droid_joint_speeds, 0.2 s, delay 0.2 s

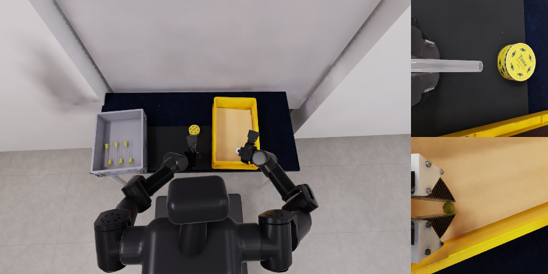R joints -21 -38 39 -83 -95 34 -56, 491 -287 46, 36 -12 -93, -32 -95 -1, 23. L joints -33 8 -61 -58 70 27 43, 496 27 21, 50 -3 -86, -7 -100 -1, 18. Camera 21 -29 1385, 39 -1 -92, -1 -100 1

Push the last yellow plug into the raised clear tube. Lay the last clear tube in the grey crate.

[0.10, -0.10, -0.17, -0.52, -0.36, 0.05, -0.24, 0.89, 0.15, 0.67, -0.06, -0.98, -0.03, 0.07, -0.11, 0.93]
